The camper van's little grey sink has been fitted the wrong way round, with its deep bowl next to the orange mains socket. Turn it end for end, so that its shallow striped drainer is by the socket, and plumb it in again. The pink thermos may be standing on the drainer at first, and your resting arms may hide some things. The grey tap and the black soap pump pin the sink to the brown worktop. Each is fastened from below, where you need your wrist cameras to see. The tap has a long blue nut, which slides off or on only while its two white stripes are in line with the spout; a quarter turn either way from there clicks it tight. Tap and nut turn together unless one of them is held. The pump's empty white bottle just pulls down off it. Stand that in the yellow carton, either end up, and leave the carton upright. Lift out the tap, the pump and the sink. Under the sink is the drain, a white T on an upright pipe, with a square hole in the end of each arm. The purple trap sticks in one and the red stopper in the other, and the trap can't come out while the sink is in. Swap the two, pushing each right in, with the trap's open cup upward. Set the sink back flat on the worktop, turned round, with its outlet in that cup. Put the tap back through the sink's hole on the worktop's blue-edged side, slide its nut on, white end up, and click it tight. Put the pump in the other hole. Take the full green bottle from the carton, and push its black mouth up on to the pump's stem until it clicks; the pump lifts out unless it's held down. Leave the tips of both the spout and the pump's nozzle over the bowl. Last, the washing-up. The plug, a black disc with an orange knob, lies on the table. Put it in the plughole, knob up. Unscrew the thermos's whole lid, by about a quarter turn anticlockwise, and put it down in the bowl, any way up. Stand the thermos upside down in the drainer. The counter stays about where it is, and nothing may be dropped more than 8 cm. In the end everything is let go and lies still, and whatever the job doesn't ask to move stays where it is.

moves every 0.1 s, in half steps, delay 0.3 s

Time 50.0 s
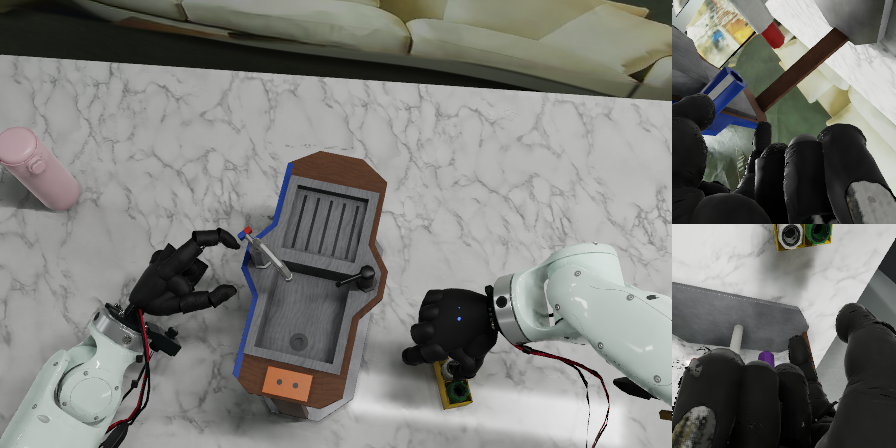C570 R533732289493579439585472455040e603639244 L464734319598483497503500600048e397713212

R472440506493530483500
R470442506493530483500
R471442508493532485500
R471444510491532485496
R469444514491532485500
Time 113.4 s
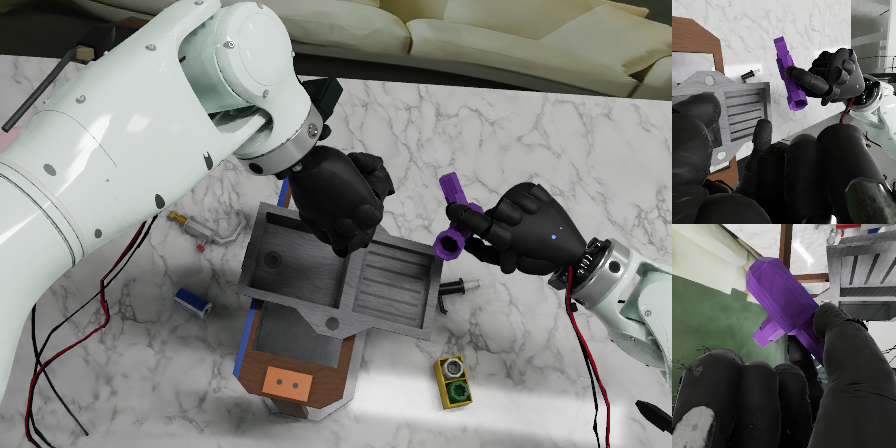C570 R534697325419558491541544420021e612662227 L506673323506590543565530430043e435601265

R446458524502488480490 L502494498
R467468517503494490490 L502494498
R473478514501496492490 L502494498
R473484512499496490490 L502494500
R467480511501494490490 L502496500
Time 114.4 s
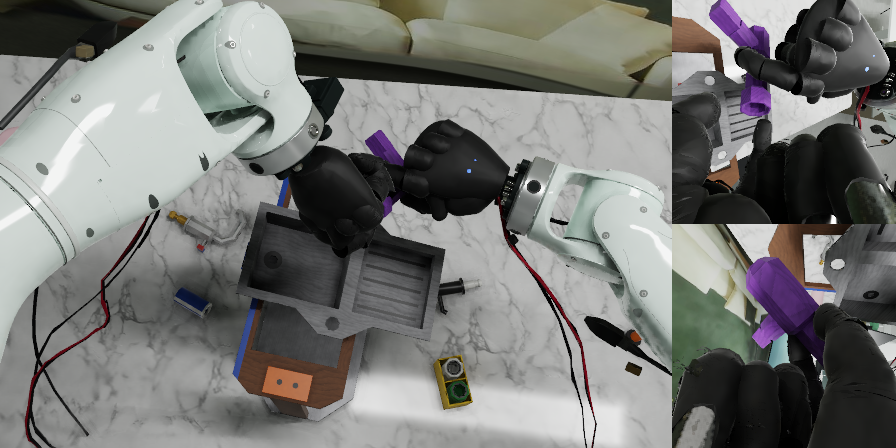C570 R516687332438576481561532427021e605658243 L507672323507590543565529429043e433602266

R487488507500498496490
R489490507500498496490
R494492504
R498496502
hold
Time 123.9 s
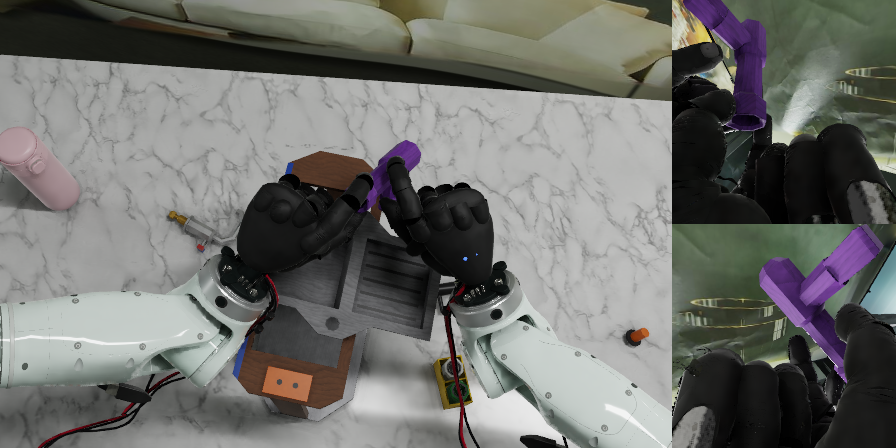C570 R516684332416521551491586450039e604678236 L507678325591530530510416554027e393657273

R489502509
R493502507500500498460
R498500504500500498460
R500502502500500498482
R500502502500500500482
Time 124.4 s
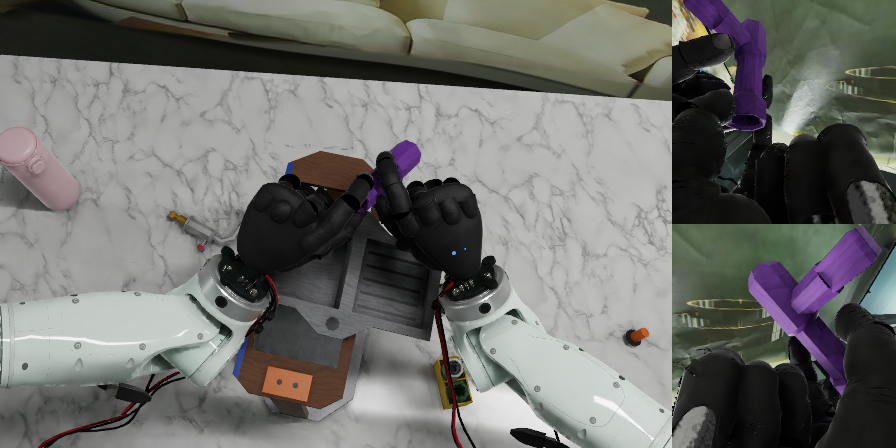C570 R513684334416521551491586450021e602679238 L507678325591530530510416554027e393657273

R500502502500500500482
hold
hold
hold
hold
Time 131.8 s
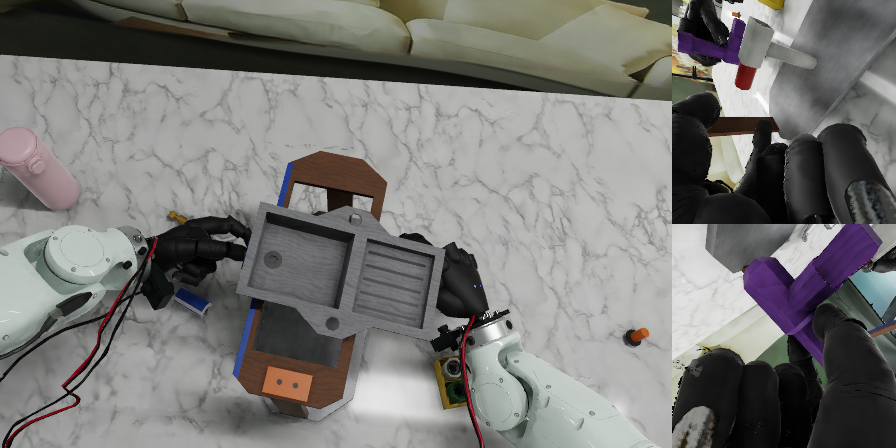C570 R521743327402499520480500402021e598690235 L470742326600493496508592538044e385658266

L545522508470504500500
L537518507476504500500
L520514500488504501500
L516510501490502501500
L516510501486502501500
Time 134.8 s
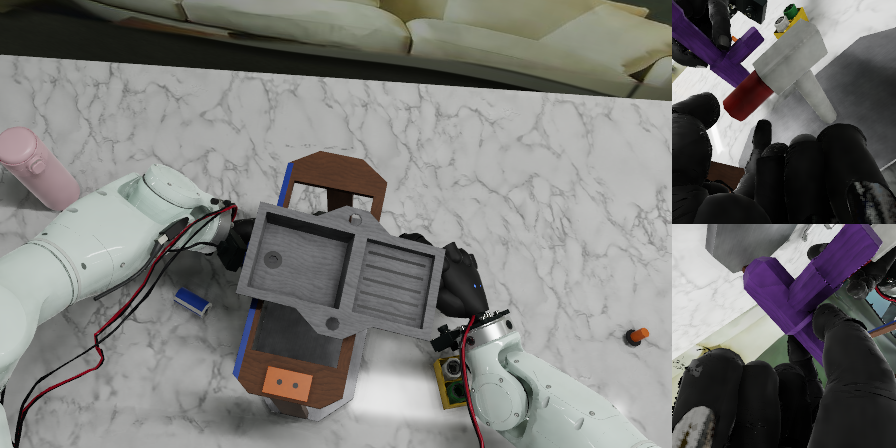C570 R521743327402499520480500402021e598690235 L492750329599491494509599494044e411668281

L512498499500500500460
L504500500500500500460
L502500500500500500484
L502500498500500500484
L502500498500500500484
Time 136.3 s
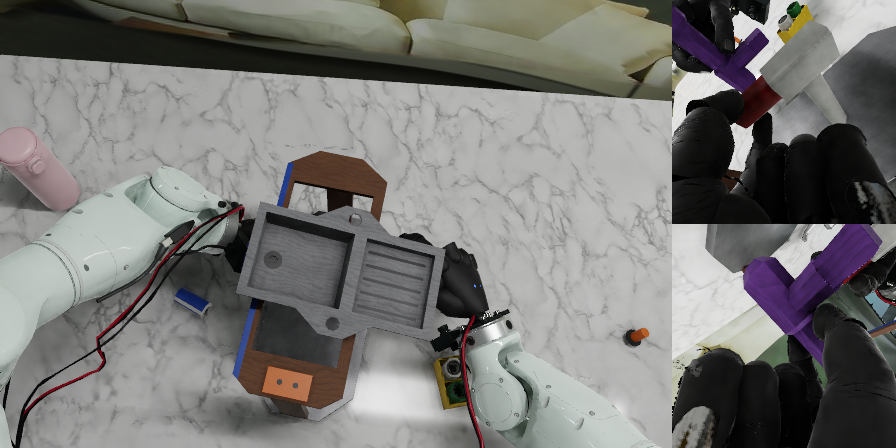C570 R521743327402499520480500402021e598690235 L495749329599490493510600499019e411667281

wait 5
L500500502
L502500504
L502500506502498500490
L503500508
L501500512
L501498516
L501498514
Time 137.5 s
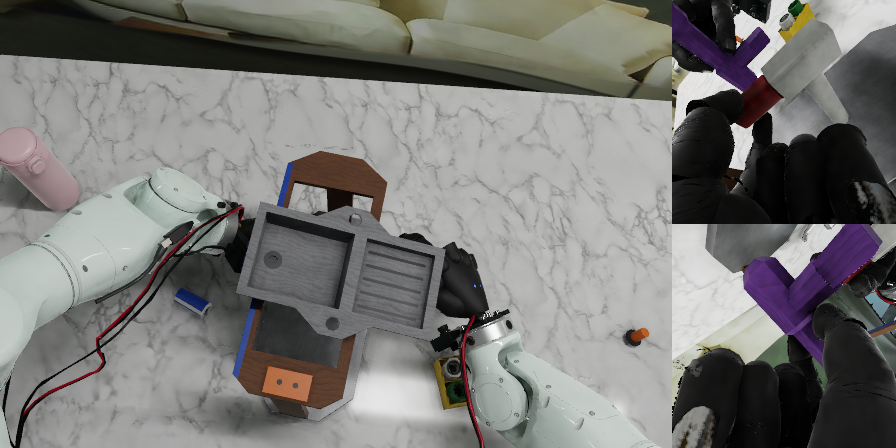C570 R521743327402499520480500402021e598690235 L495749329599490494510599499019e411668281

L503498516
L503498518
L501498516
L503498516
L503498518
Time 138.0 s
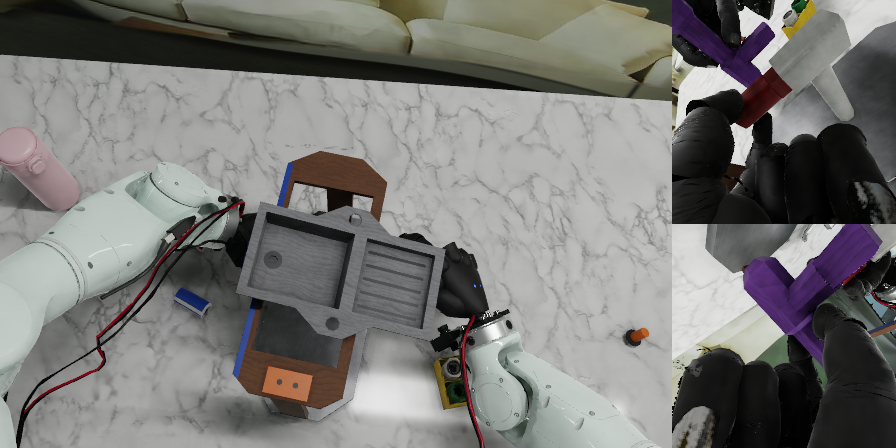C570 R521743327402499520480500402021e598690235 L496749332599490494510599499019e413668281

L503498516
L503498514
L503500514
L503500512
L503500508
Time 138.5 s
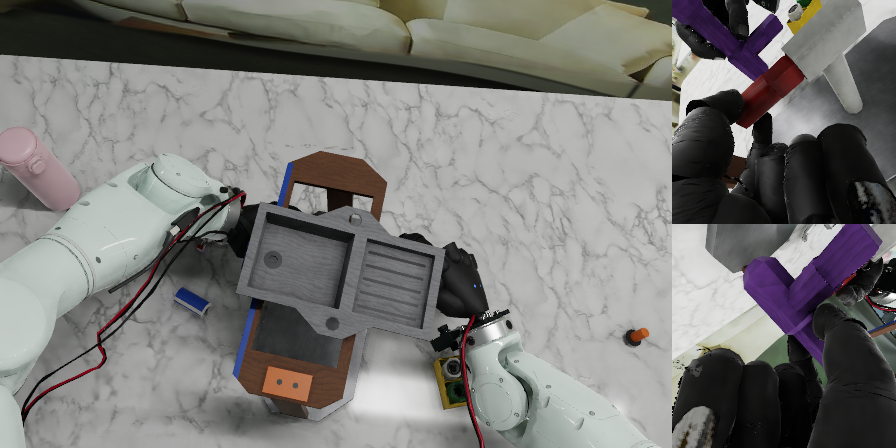C570 R521743327402499520480500402021e598690235 L496748335599490494510599499019e416669282

L504500504
L502498502
hold
hold
L500498504
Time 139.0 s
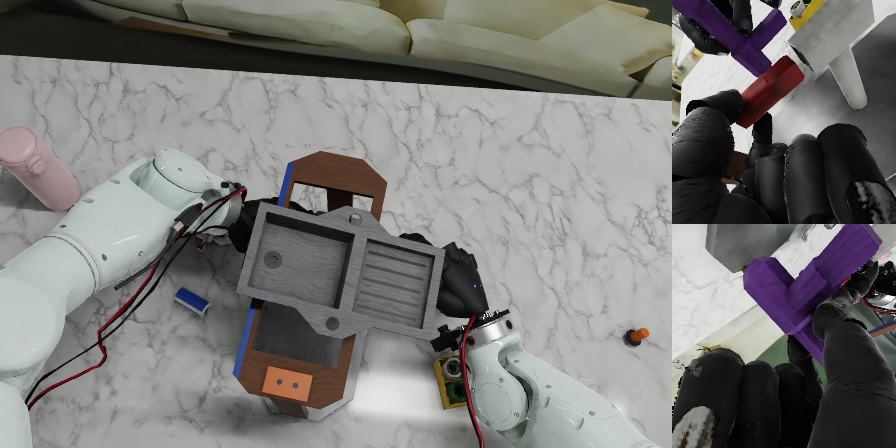C570 R521743327402499520480500402021e598690235 L496748336599490494510599499019e417670282

L500498504
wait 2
L470502506501502508490
L442504507501504516490
L425504512503502518490
L426504506504502520490
L426508502502502522490
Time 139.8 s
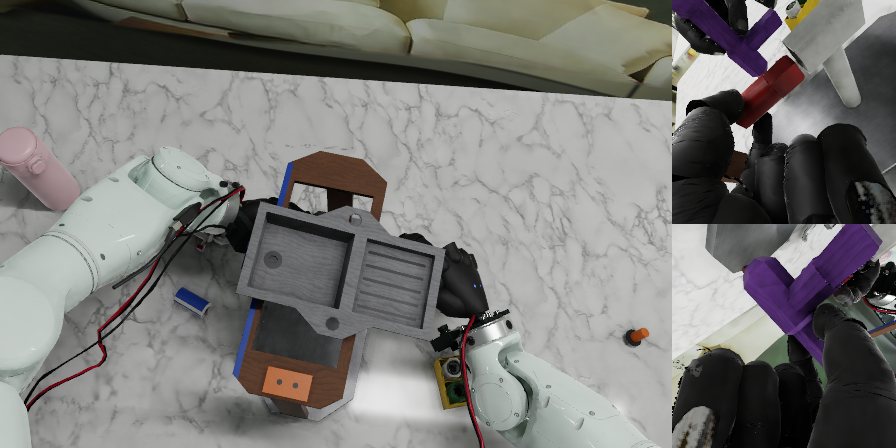C570 R521743327402499520480500402021e598690235 L491749337600495492505600499019e416668282

L428506502504500522490
L427506496504498524490
L427506490504498526490
L435506489504498522490
L437506485504494526490
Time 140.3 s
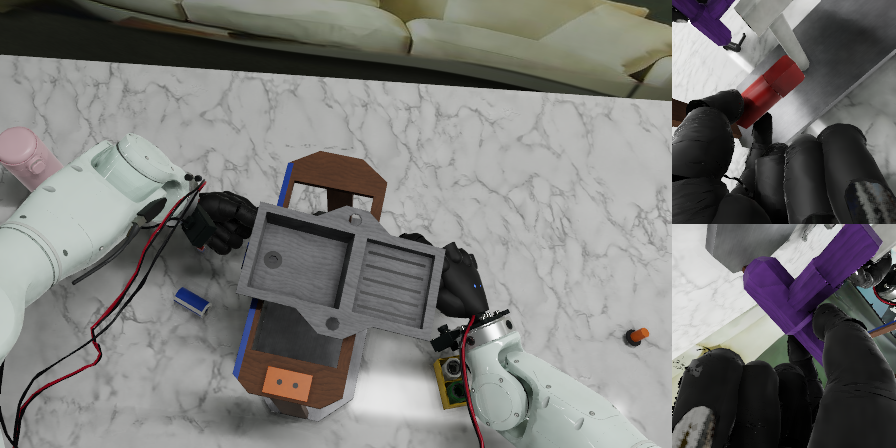C570 R521743327402499520480500402021e598690235 L473751337599515492485599502019e408661280

L434510477504492530490
L456502479502496520490
L458504475502492522490e479470488
L449510470505488532490
L447512460503488534490
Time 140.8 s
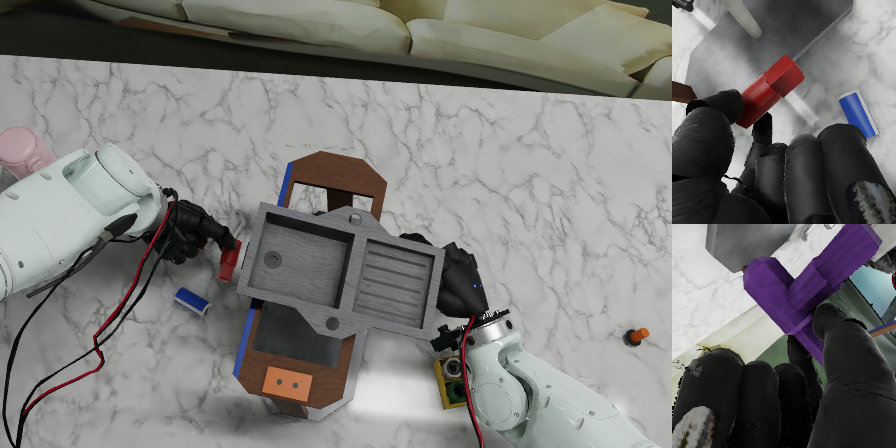C570 R521743327402499520480500402021e598690235 L458753333593537497464593504019e399653277

L455510459501488532490
L458512457501488534490
L460512457501486534490
L464512457501486532490e515470507
L467512459501488532490e531464516
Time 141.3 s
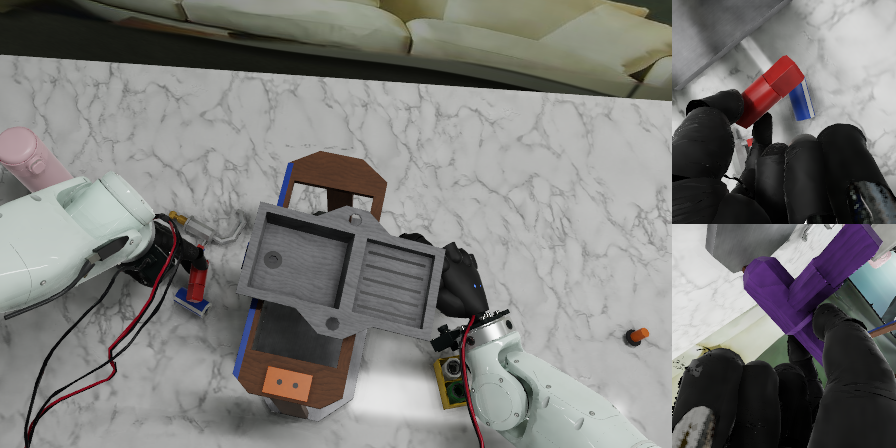C570 R521743327402499520480500402021e598690235 L445757325577563509437577500019e395647274

L461514465501490536490
L463516467499488536490
L461518467497488536490
L461518469497490534490e569484531
L468518476496492528490e566484527
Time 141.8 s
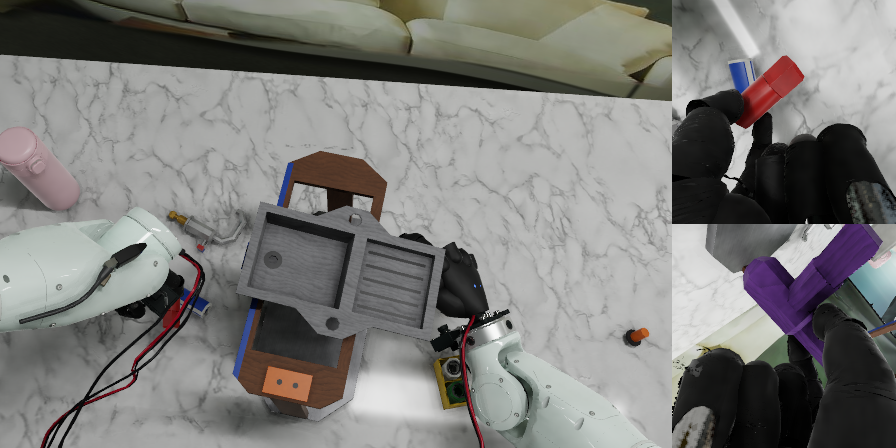C570 R521743327402499520480500402021e598690235 L435760316553583518417555490019e400643277

L473510490498496524490
L477510494500496520490
L477512490497496518490
L477514490497496518490
L477514492497494518490e549506514
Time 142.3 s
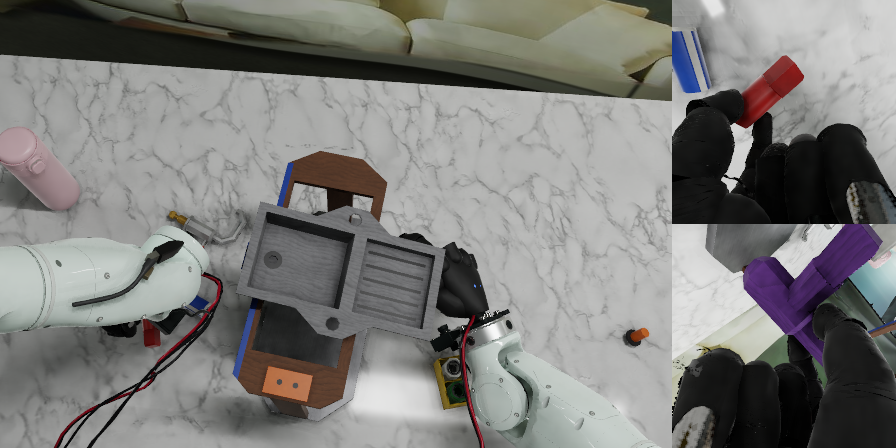C570 R521743327402499520480500402021e598690235 L427764311530593520408534482019e412642282

L479514490497494518490e551508514
L477510494498496520490
L482514495497498516490
L488520495497498512490
L488520495499498510490
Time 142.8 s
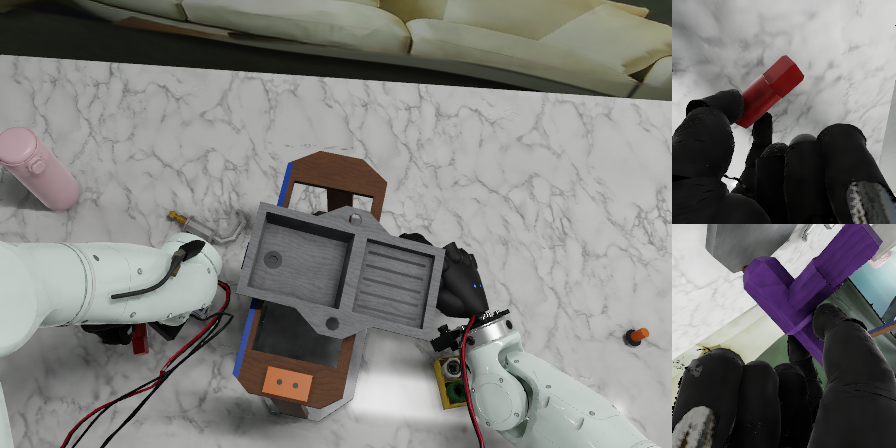C570 R521743327402499520480500402021e598690235 L422766309514597518405519476019e421644285

L488520495499498510490
L492520497498498506490
L498520498
L498518498
L500518498
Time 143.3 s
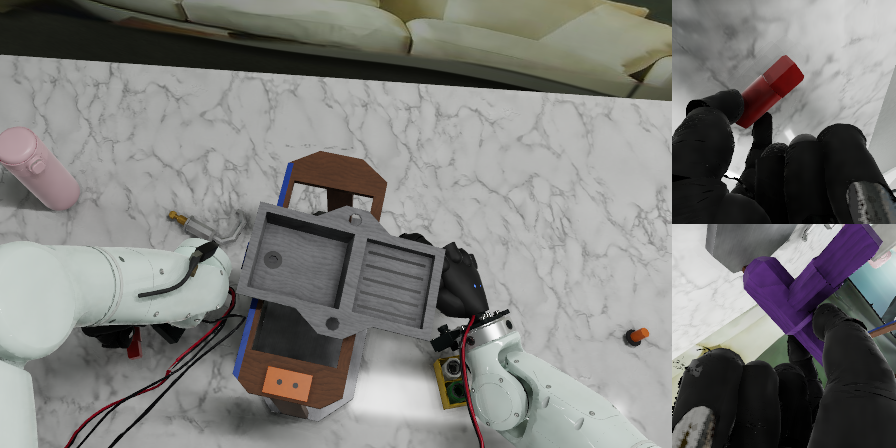C570 R521743327402499520480500402021e598690235 L420771308506598517404510474019e426650286

L500518498
L500516498
L500510498
L500506500
hold
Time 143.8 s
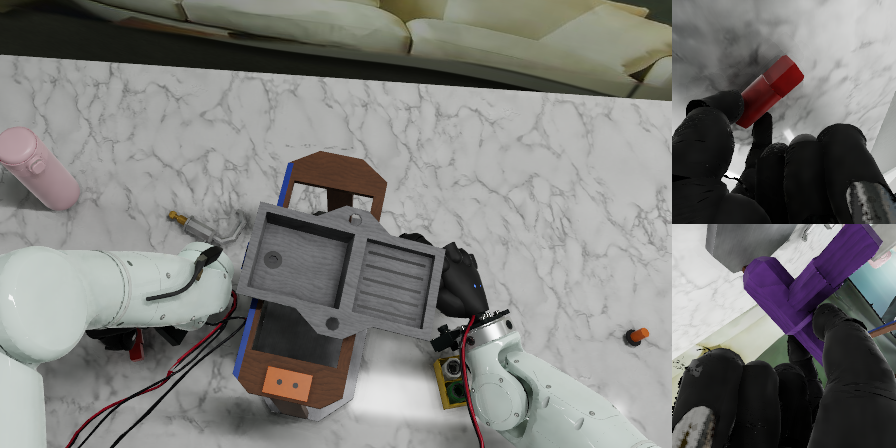C570 R521743327402499520480500402021e598690235 L419775308506598517404510474019e427653286

hold
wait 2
L500500500500500500514
L500500500500500500505
hold
hold
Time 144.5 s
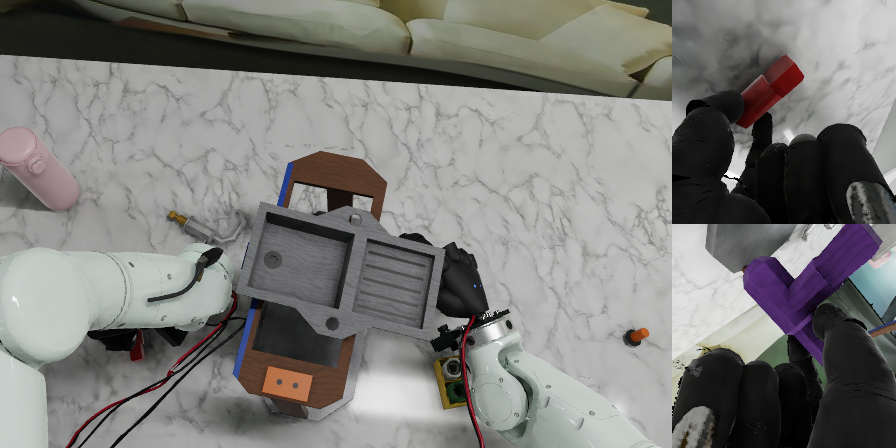C570 R521743327402499520480500402021e598690235 L419775308506598517404510474019e427654286

hold
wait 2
L500500500500500500521
L500500500500500500521
L500500500500500500511
hold
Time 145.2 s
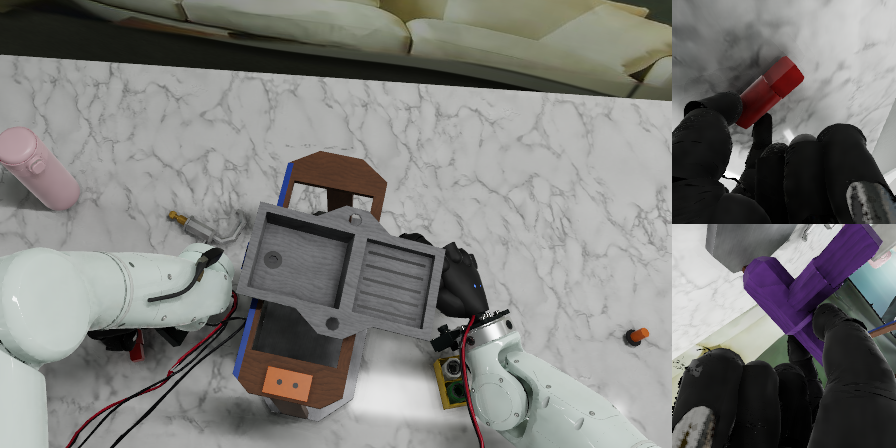C570 R521743327402499520480500402021e598690235 L419775308506598517404510474030e427654286

hold
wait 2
L500488500
L500476500500502500500
L498468500502504500500
L496466500
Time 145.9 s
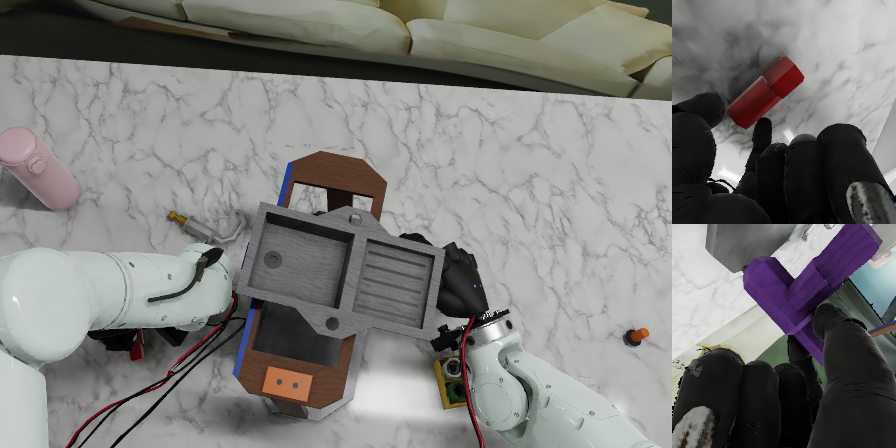C570 R521743327402499520480500402021e598690235 L419775308506598517404510474039e427653286

L496476500500510498500
L496486502500518498500
L496494496500518498500
L496494496502518498500
L494494498502526496500
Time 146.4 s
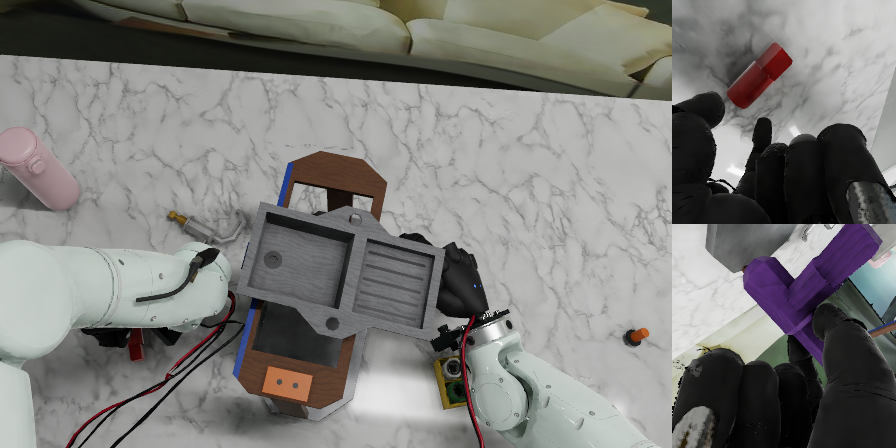C570 R521743327402499520480500402021e598690235 L419769308508598517402511482039e424647285

L494492498502534494500
L494492494500536494500e490470495
L493492493500538494500e494470494
L494490496502540496500
L494492494502536496500
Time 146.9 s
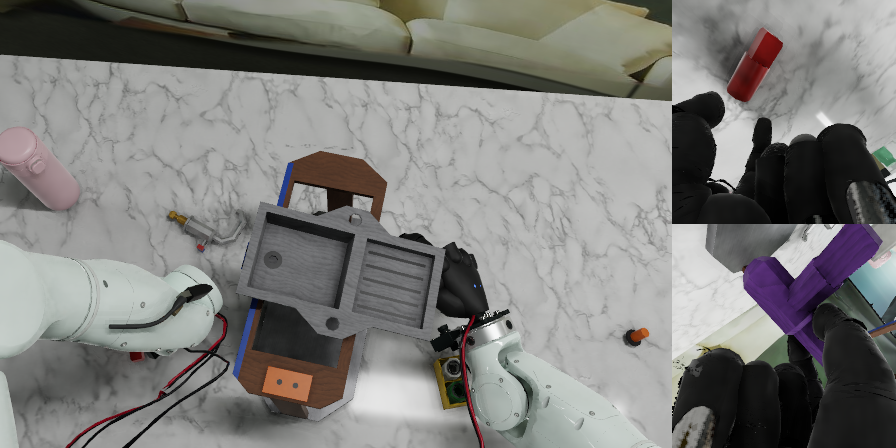C570 R521743327402499520480500402021e598690235 L418767309517597515402515509039e420643284

L494494494500536496500
L496494494500536496500
L496496494502536496500
L496496494502538496500
L495496492500538496500
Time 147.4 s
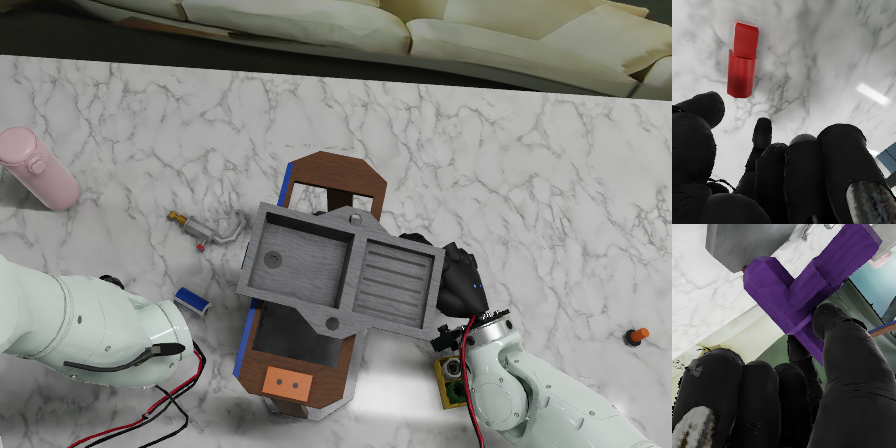C570 R521743327402499520480500402021e598690235 L418766309525596509412519543039e418637283

L496496494500536496500
L496498496500536496500
L496498496500536496500
L496498496502538496500
L496498496502538496500
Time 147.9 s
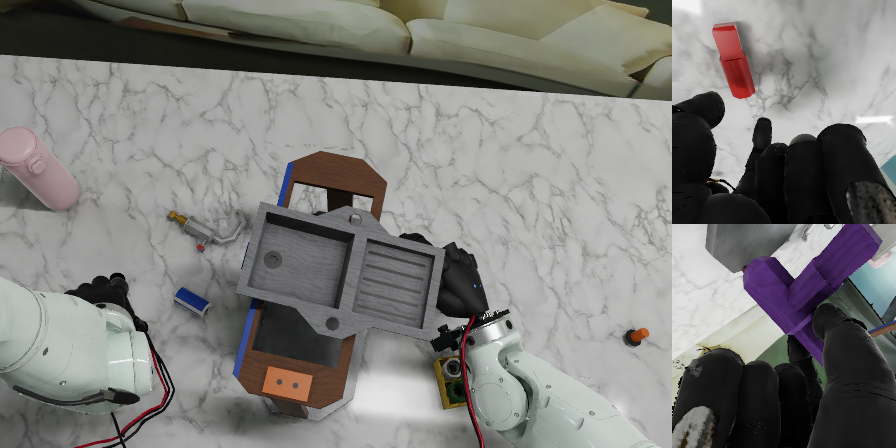C570 R521743327402499520480500402021e598690235 L418765309531595500434522572039e416634282

L496498496500536496500
L496498498502538498500
L496500500502538498500
L496502498502538496500
L496502500502538496500e496506500
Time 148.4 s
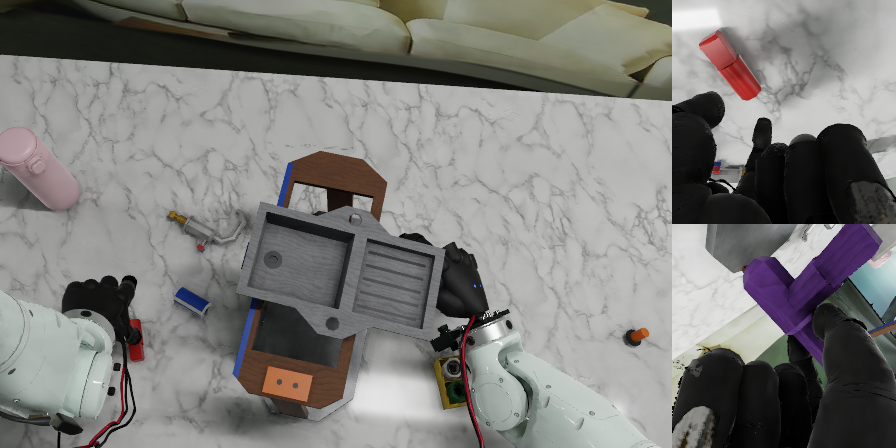C570 R521743327402499520480500402021e598690235 L419764308534594490464523590039e417632281

L496502498500536498500
L496502500502536496500
L498502500502538496500
L496504500502538496500
L498502500502538496500
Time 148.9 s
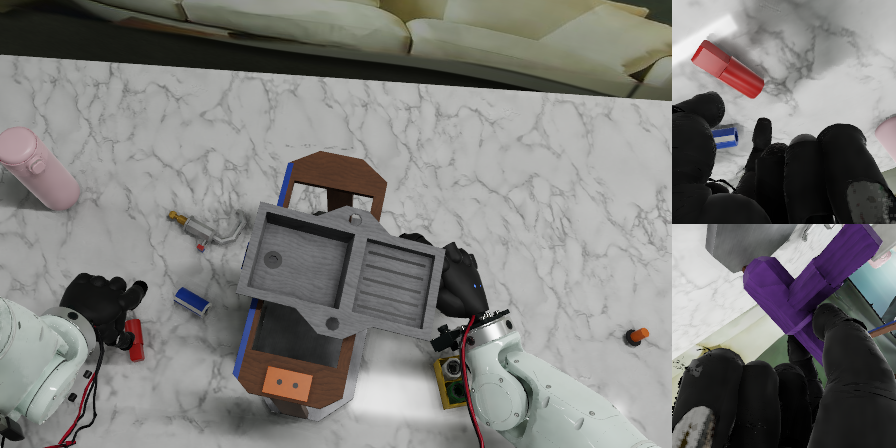C570 R521743327402499520480500402021e598690235 L420765308532592479499523597039e418634282

L496504500502538496500
L498504500502538496500
L498506500502538496500
L498506500502538496500
L498506500502538496500
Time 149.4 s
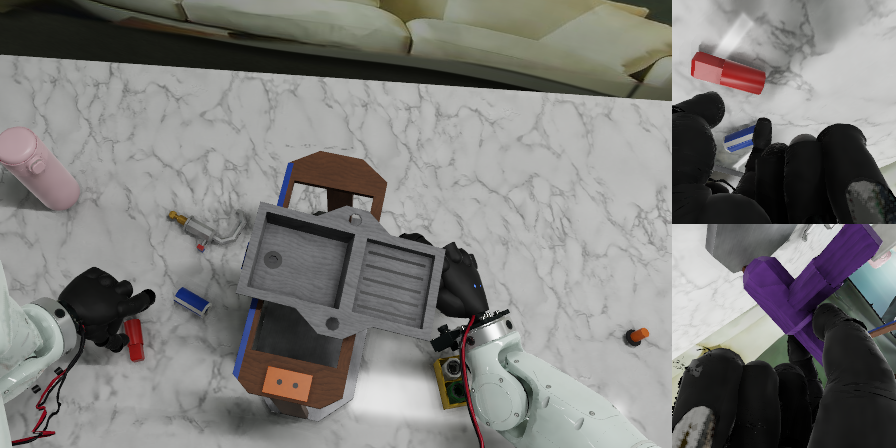C570 R521743327402499520480500402021e598690235 L420765308527591470534521592039e419639283

L498506500502538496500
L498506500502538496500
L498506500502538496500e480520498
L498504500502522498500e478510496
L498500506
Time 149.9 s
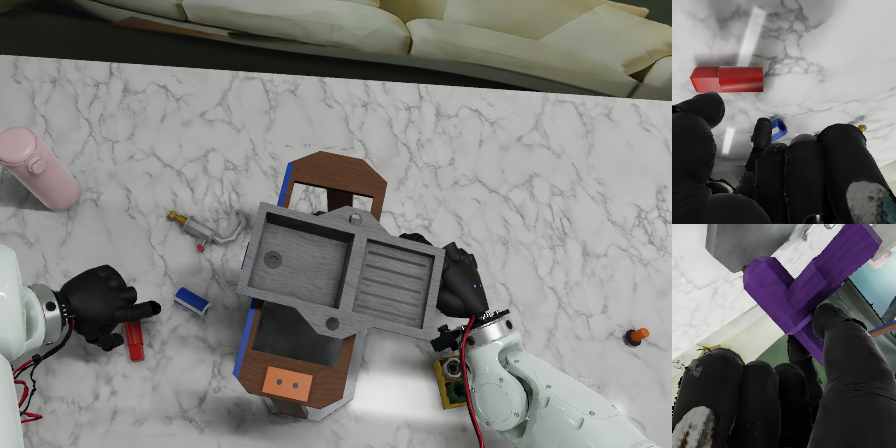C570 R521743327402499520480500402021e598690235 L420766307519591463564517575039e419644284

hold
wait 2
L504502500500504498500e498504500
L512504499500514496500e492510499
L518504499499524492500e484516497
L520504500501532490500e478522496
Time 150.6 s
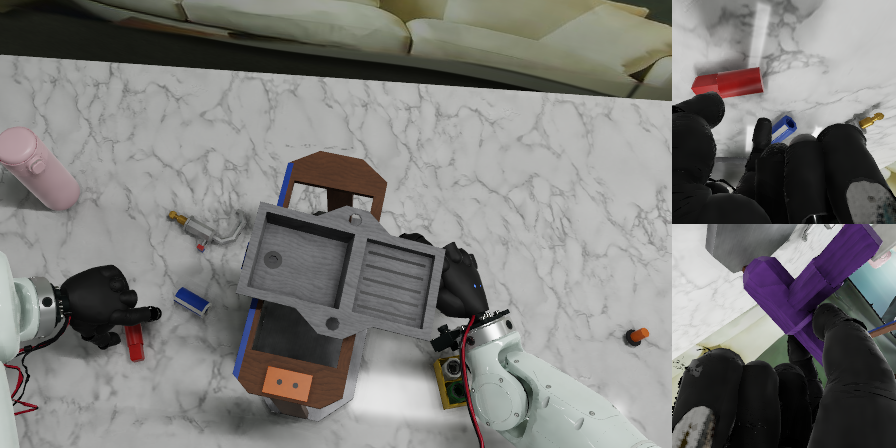C570 R521743327402499520480500402021e598690235 L420766308516591461572516567039e416647284

L512506501501538492500e473526494
L502508502504538494500e473528492
L492506505504536496500e473528490
L484506503502532498500e475526490
L480504506502522500500e479520492
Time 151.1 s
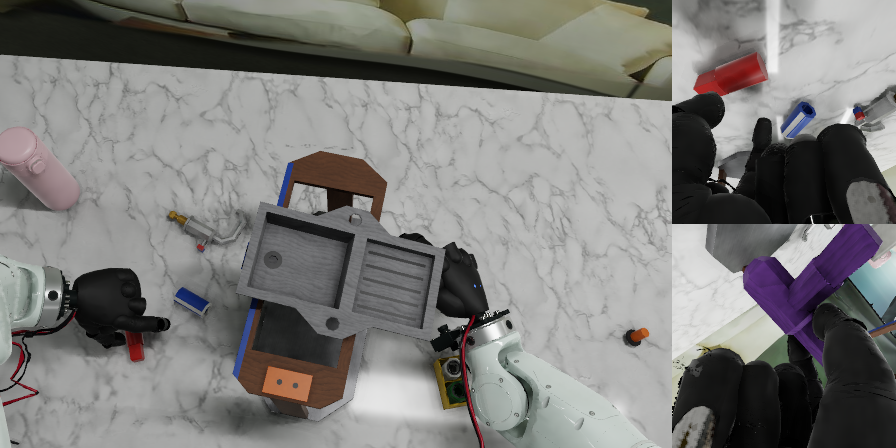C570 R521743327402499520480500402021e598690235 L423768307509590458590511542039e412651283

L484504503502512500500e488512495
L494502500e494506498
hold
hold
hold
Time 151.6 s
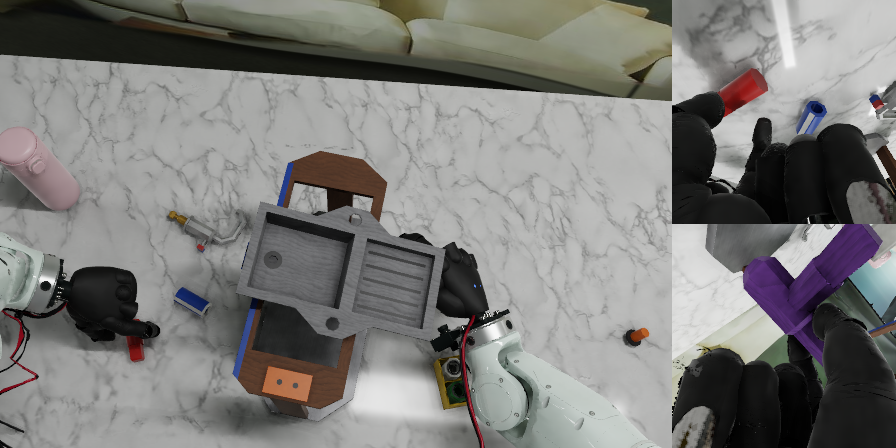C570 R521743327402499520480500402021e598690235 L420769307501591458596510525039e408656281

hold
L500512502
L500520502498502502500
L500524502
L502520502e487516493
L502512500e481508491
L502508502
